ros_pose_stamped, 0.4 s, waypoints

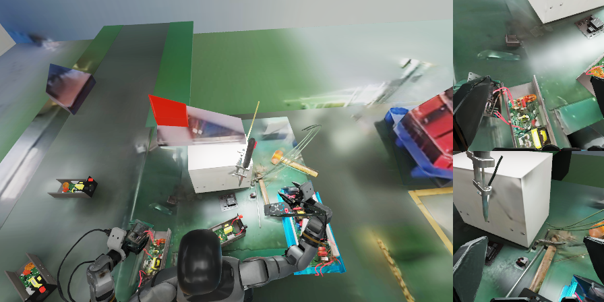R 303 -339 289, 82 50 -29, 50 -86 -5, 82. L 161 277 284, 75 -33 -58, -37 -93 4, 82. Camera -89 -60 1074, 62 -3 -78, -8 -100 -2
right_pose: {position: {x: 0.3031, y: -0.3392, z: 0.2894}, orientation: {x: -0.779, y: -0.196, z: -0.569, w: 0.176}}
right_gripper: {position: 0.0818}
left_pose: {position: {x: 0.1613, y: 0.2770, z: 0.2839}, orientation: {x: 0.874, y: -0.157, z: 0.448, w: 0.106}}
left_gripper: {position: 0.0818}

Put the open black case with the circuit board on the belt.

left_pose: {position: {x: 0.1875, y: 0.2708, z: 0.2699}, orientation: {x: 0.863, y: -0.199, z: 0.443, w: 0.139}}
left_gripper: {position: 0.0341}
